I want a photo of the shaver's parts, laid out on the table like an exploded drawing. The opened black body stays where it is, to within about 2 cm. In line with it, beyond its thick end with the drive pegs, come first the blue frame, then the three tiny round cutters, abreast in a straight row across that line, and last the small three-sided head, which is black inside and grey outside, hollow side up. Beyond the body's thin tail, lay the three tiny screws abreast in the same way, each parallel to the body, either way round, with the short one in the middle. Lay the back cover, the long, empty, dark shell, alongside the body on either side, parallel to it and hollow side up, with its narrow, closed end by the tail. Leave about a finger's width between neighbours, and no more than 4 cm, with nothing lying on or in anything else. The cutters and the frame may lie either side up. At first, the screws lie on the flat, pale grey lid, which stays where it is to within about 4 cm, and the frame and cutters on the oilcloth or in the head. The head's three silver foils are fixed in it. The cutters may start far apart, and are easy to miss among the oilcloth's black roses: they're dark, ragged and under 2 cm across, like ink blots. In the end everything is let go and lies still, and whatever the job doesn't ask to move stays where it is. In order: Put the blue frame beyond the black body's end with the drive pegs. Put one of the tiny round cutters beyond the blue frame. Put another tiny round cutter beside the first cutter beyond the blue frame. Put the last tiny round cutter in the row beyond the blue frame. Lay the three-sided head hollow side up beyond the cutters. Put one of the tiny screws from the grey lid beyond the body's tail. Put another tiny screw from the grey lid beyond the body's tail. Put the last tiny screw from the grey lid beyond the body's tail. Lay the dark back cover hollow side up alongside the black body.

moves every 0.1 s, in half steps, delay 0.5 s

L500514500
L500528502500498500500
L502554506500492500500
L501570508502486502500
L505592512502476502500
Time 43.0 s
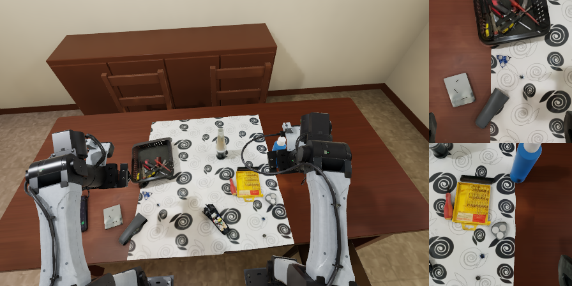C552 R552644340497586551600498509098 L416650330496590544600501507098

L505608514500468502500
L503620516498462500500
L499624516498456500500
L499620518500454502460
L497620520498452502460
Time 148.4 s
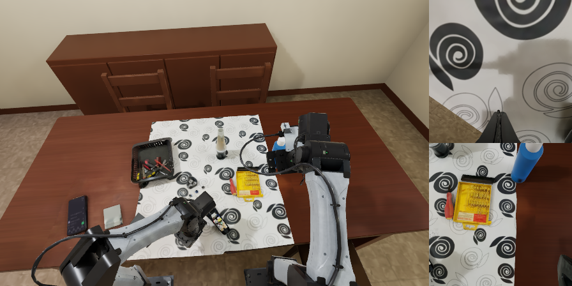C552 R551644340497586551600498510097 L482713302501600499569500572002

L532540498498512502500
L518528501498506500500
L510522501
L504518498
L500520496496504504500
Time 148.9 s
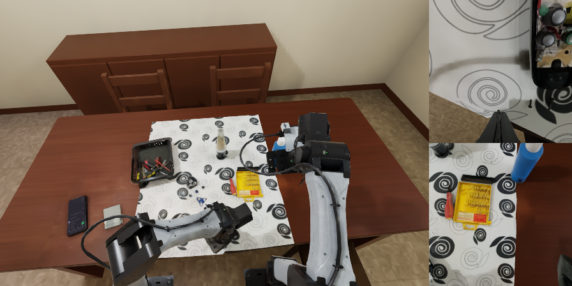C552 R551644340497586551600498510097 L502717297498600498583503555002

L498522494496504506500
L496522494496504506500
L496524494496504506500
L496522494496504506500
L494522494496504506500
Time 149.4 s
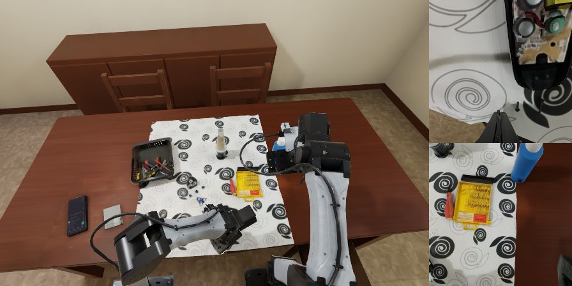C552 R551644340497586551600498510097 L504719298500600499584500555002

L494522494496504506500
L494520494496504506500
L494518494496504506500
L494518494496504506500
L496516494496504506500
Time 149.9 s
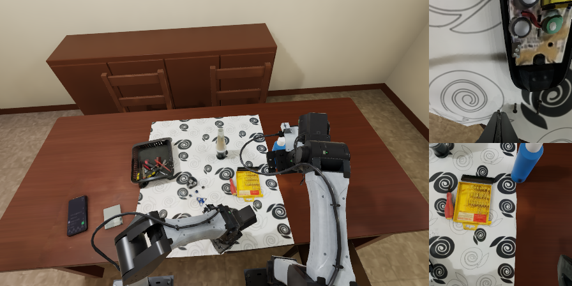C552 R551644340497586551600498510097 L504720298501600499584500555002

L498510496
L500504496
hold
hold
hold
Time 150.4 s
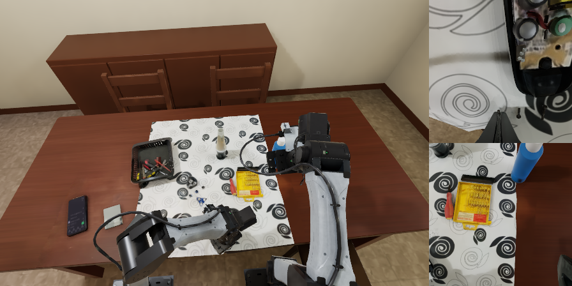C552 R551644340497586551600498510097 L504722298498600498584502554002

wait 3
L504498502
L502498502
L504498502
L504498502
L504498502
L504498502
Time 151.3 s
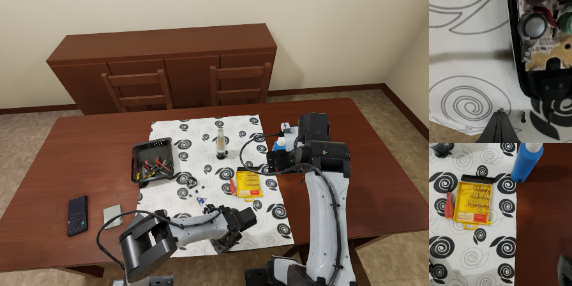C552 R551644340497586551600498510097 L504723297498600497585504553002

L504496502
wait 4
L498500500500500500514
L498500500500500500513
L498500500500500500508
hold
hold
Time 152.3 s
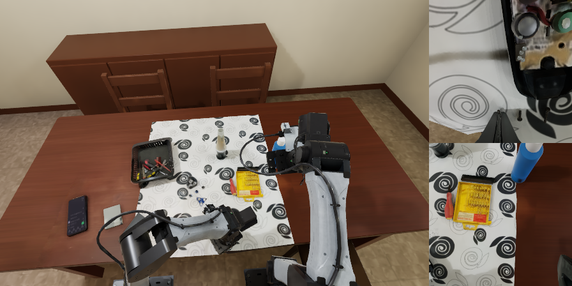C552 R551644340497586551600498510097 L504722298498600497585503553002

hold
L504478502502500498500
L510456505502500494500
L505432508505502492500
L497416510509506489500
L461426511513516491500
L429448513514526495500
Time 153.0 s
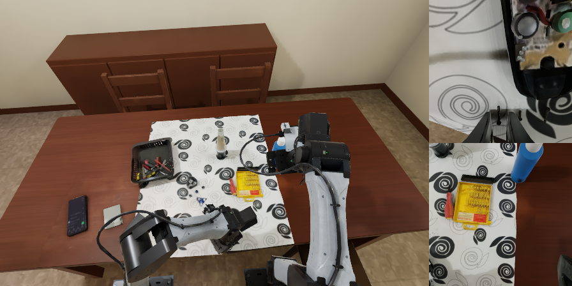C552 R551644340497586551600498510097 L504722297497600497585504553014

L377480513518538505500
L342504516519546513500
L330510519521554516540
L334508524523562512540
L336506524525566510531
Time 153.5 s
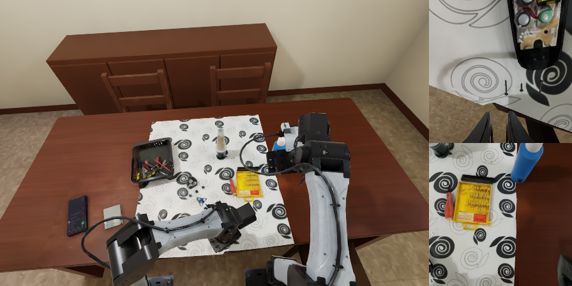C552 R551644340497586551600498510097 L501711297500600499588500548014

L336504522527568510514
L336502518527572508507
L338504516525576508500
L343506510521582508500
L349510503519590507500
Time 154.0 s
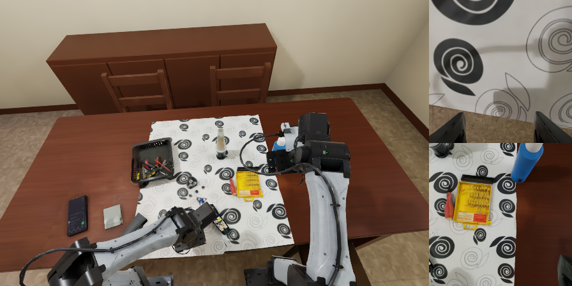C552 R551644340497586551600498510097 L470711298497600509597500525057

L350512501520594502500
L343512502524598498500
L357510507527596494500
L366500516535592495500
L394488526540578499500
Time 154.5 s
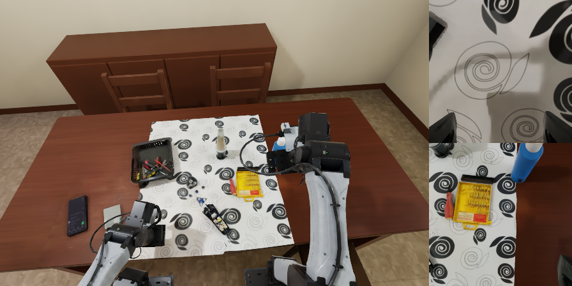C552 R551644340497586551600498510097 L433710303500597526600501497067

L432488525536562503500
L470486524530546506500
L491486519522528506500
L495490516516514503500
L493490512512506503500
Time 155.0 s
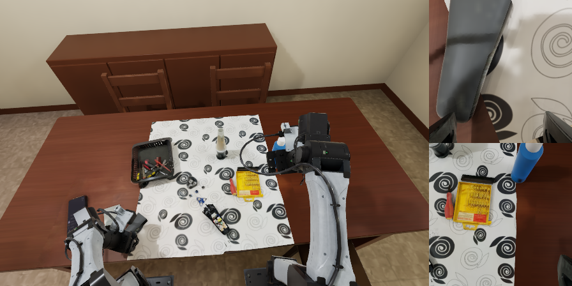C552 R551644340497586551600498510097 L409714301517595525594493466067

L493492512510502501500
L491492509508500501500
L493492510506498500500
L496496506
L498498504
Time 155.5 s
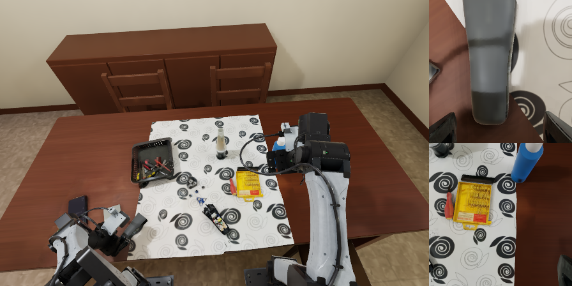C552 R551644340497586551600498510097 L406713303521593530585498447067

hold
hold
hold
L504500504
L509500509
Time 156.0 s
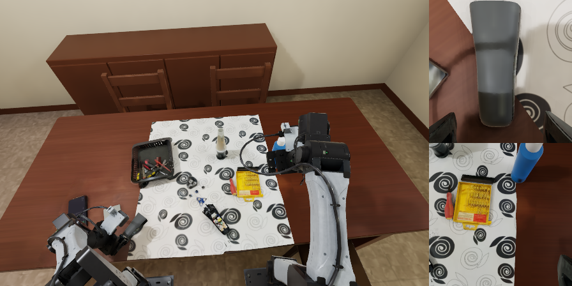C552 R551644340497586551600498510097 L405712304521592533585500447067

L517512515
L525522520498502500500
L527540510
L529560492492500493500
L523562488491498491500
L521556492491500491500
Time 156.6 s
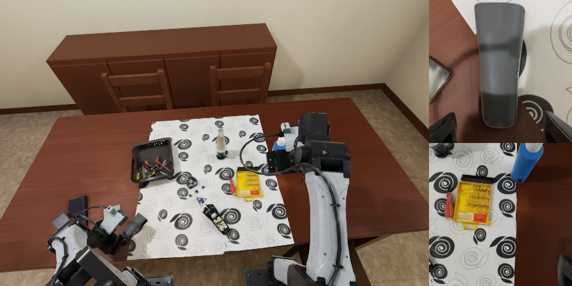C552 R551644340497586551600498510097 L405712306519592535586502448067

L519540491490502493500
L523530488490502493500
L523522486492502495500
L523518486492502495500
L523518484492502495500
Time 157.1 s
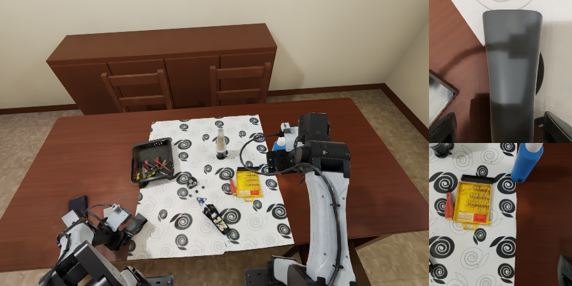C552 R551644340497586551600498510097 L405718310517591537585505448067

L521516484492502495500
L521516484492502495500
L515512489494502498500
L509508491
L504506494
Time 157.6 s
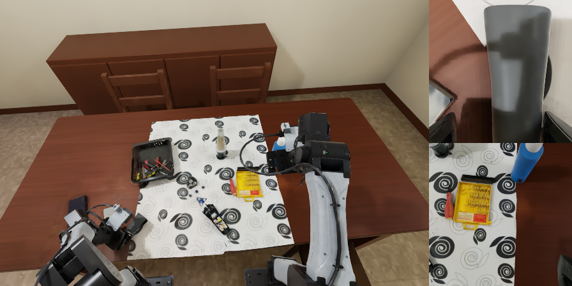C552 R551644340497586551600498510097 L405721311518591537586504448067

L502504496
hold
hold
hold
L500500500500500500466
